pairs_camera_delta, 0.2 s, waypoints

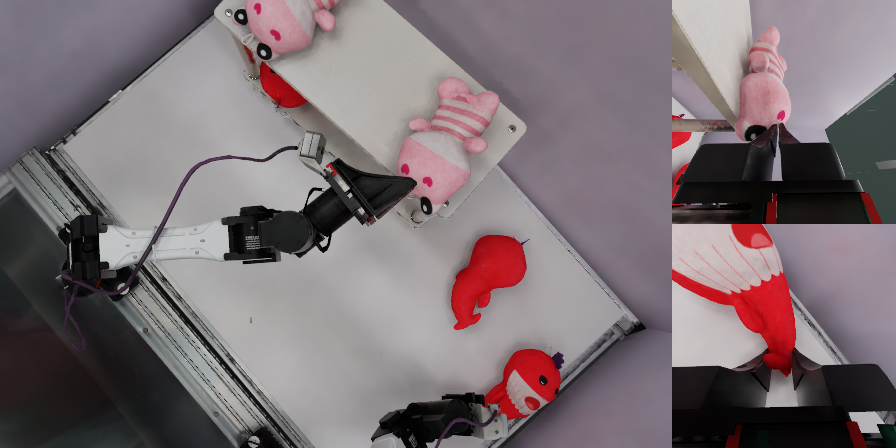R 296 400 1137, 86 12 50, 3 96 -29, 26. L 102 -62 791, 79 -61 -4, -17 -15 -97, 4. Camera 1191, 0 -6 -100

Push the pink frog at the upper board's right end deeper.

R: position x=+0 y=+0 z=+0 rotation rx=+0.0 ry=+0.0 rz=-0.1 grip=-26 | L: position x=-10 y=+47 z=-7 rotation rx=+3.3 ry=-2.9 rz=-7.6 grip=+1
